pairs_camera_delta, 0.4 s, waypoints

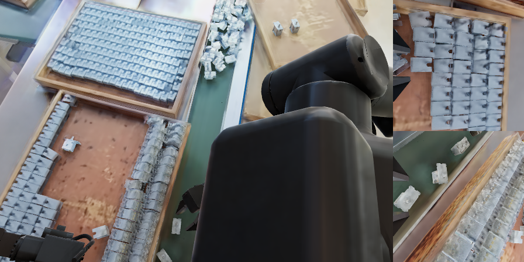R -26 232 747, -60 64 48, -53 -77 36, 40. L -314 261 622, -39 32 86, 20 -89 42, 31. Camera 830, 0 -42 -91

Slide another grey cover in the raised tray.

R: position x=+0 y=+0 z=+0 rotation rx=+0.1 ry=+0.0 rz=+0.1 grip=+1 | L: position x=-17 y=-1 z=+4 grip=-16
